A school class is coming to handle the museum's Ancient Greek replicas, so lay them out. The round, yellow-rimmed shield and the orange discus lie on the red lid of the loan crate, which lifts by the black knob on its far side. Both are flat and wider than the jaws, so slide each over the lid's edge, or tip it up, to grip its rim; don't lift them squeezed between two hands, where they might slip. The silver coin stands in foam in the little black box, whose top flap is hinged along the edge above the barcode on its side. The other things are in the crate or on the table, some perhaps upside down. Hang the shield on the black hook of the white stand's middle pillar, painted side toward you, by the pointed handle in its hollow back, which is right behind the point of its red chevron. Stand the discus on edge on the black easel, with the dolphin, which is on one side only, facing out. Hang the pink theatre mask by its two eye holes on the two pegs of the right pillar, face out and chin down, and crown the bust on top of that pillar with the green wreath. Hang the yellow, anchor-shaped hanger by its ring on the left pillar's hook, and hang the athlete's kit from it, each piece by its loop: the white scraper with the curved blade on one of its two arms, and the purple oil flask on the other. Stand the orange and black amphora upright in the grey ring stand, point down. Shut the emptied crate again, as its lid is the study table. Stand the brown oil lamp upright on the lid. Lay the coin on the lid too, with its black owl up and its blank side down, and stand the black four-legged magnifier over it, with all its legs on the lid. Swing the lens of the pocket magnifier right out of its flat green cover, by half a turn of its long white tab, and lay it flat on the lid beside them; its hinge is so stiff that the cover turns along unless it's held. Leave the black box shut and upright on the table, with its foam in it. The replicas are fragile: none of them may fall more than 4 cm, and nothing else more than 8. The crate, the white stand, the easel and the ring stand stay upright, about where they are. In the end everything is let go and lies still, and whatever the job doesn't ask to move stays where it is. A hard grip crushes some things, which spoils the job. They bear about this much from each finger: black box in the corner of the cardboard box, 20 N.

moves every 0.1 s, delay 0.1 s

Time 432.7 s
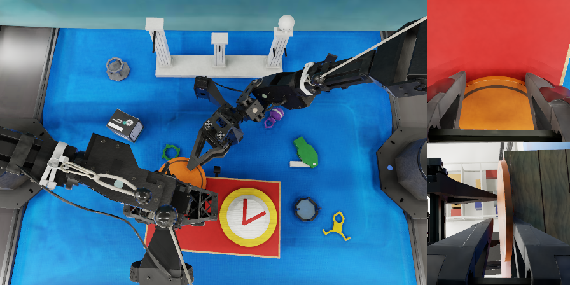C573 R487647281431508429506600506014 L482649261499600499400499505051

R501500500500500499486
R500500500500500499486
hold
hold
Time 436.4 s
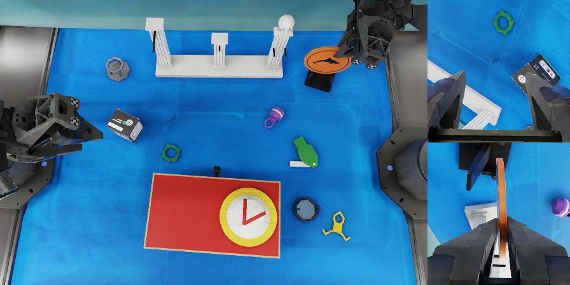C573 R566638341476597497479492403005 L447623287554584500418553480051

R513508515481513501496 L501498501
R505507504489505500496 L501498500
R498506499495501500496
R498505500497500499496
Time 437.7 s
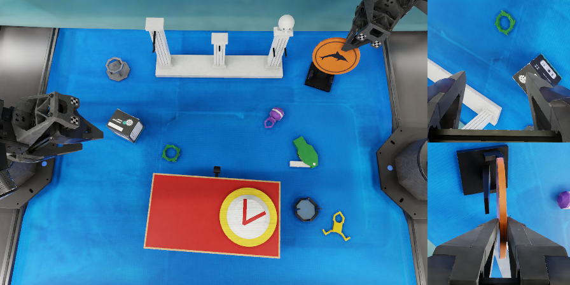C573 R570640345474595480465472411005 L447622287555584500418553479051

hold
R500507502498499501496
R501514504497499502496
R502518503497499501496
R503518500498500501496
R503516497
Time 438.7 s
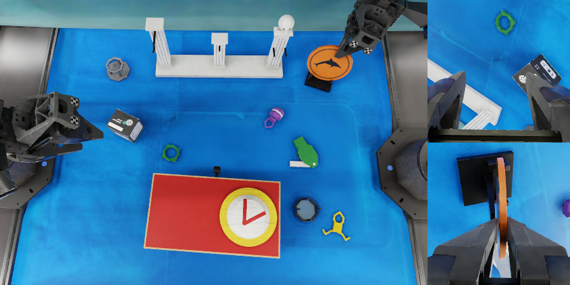C573 R570647345473594477467469411005 L447622287555584500418553479051

R501500501
R501500501
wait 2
R501499500500500500519
R502500501500500500520
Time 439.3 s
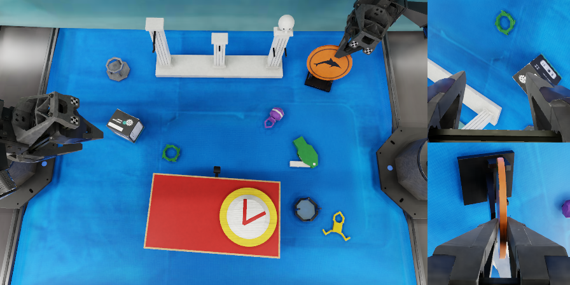C573 R569647346473594477468469410007 L447622287555584500418553479051

R501499500500501500514
R502500501
R501500500
hold
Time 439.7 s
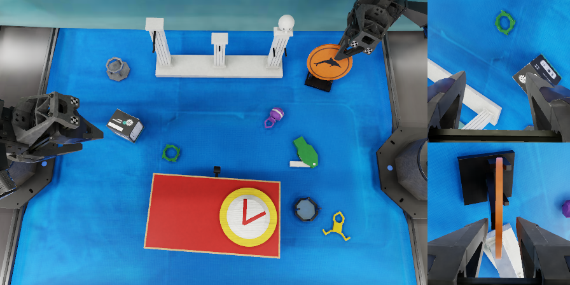C573 R570647346473594477468469410023 L447622287555584500418553479051

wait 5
R504485505501500500500 L506497492507510503478
R507471511502500501500 L513495483514521507478
R504464506503499501527 L516496476519529510487
R500465498503497499527 L516497475522531511500
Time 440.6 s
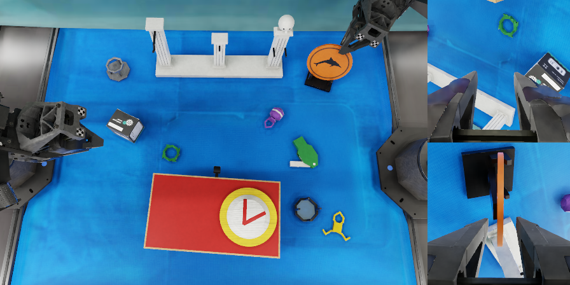C573 R571642347472594478468470410029 L450621284551586501414551497029

R489475472504491497515 L515497475524530510500
R479483450505485496500 L515497475525530510500
R471487438508480497500 L515497474526530509500
R470487438510479498500 L516497475527529508500
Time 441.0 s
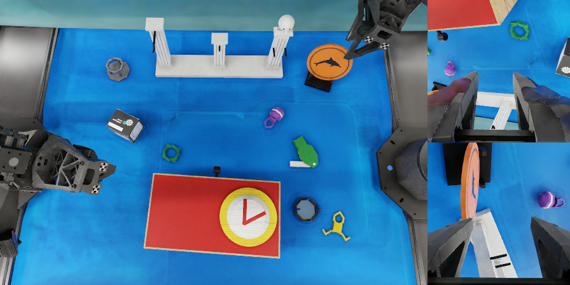C573 R567633337477596481476476406049 L456620275541591509416533542028

R470488441510478499500 L516498475528528508500
R470491441509477499500 L517499476529528508500
R468495441508476499500 L517501476530527508500
R467499441507476498500 L517503476530525508500
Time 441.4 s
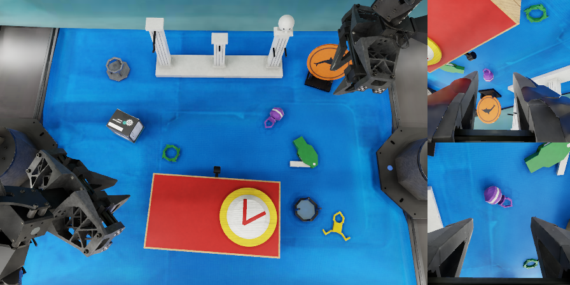C573 R556628317482598488501488401049 L463621265537589526435505576028

R466505441506476497500 L517505476531523508500
R464508442506476496500 L517507476533523508500
R464514442505477495500 L517510476534521509500
R466519442505478494500 L518512477535520509500
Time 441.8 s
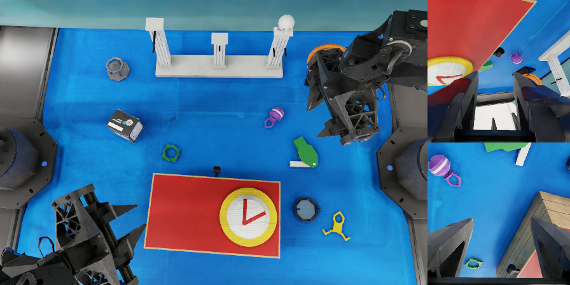C573 R545629296489599491528494404049 L470625256538579547461467586028

R468522442506480494500 L518515477535518508500
R468524442507482494500 L518516477536517508500
R470523445507484496500 L518518476537516508500
R472522449506486498500 L519519475538515507500
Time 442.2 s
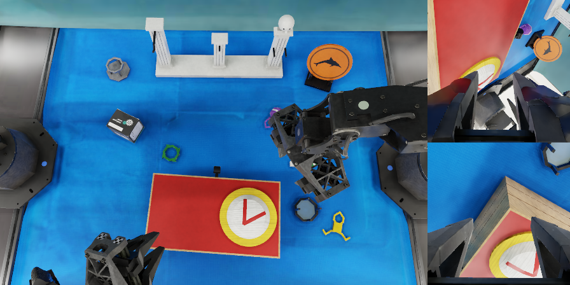C573 R534637276497600496548498412049 L477633247543560568486430570028

R483515469504491499500 L520521473538514506500
R494508488502496499500 L521522471539513505500
R499503498 L521521470536510503500
R499502500 L521519471534508500500
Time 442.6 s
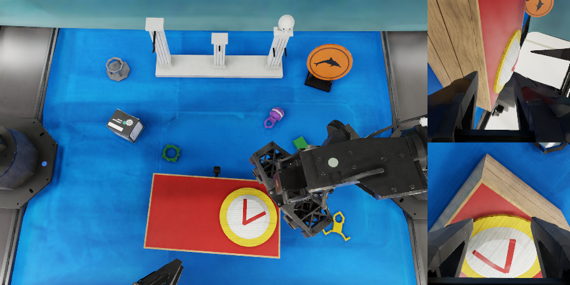C573 R529641266499600499555500417049 L485645237551529581503405532028

R499502500 L513506484522504499500
R499502500 L505493496511501499500
R499502500 L501485501504500499500
L500485502
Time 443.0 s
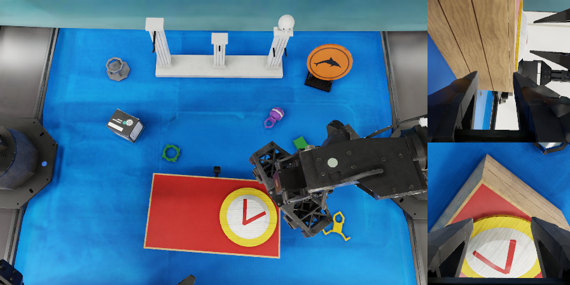C573 R529641266499600499555500417049 L489652231555511583506401509028

L500486502
L500486502
L500486502
L500486502
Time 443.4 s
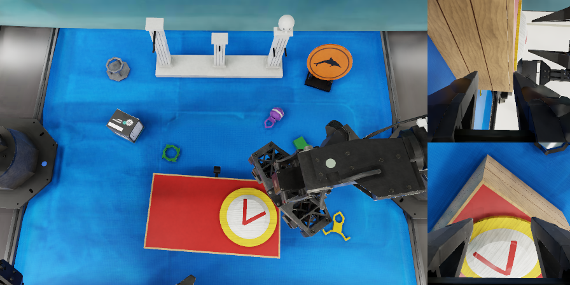C573 R529642266500600500555500417049 L489651231555511583506401509028

L500487502
L499489501
L499492501
L500496501
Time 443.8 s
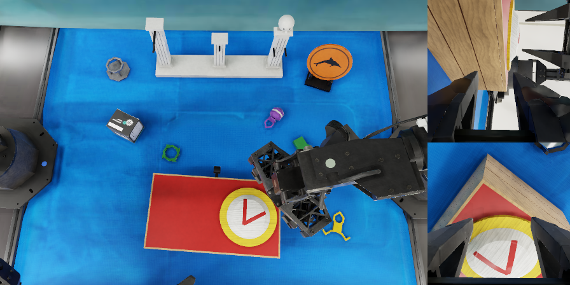C573 R529641266500600500555500417049 L489649231555509583505400508028

L500498501
hold
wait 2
R503511502500500499500
R505523504501500498500
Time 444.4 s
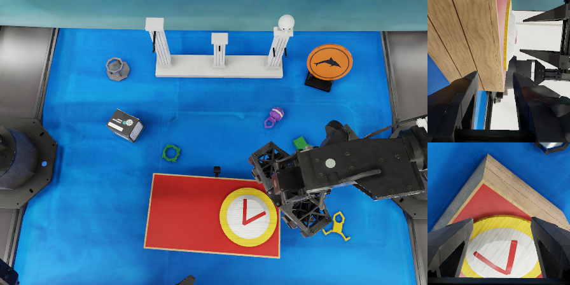C573 R529642266499600500556500417049 L489648231555509583505400508028

R505524503
R504517503
R504512502
R504510502
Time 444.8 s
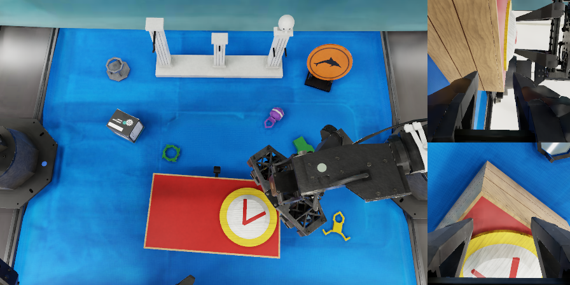C573 R529647267500600500556500417049 L489648231555509583505400508028

R504510502
R503510502
R501507500500500499500
R500504499500499500500
